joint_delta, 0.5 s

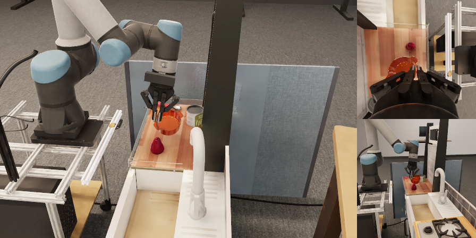R joints -192 -91 142 -136 -103 80, 325 10 80, -14 -21 -97, -99 4 13, 6. Camera 490 -933 668, -9 84 -53, 99 10 0

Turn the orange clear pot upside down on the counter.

R232566408831789237494
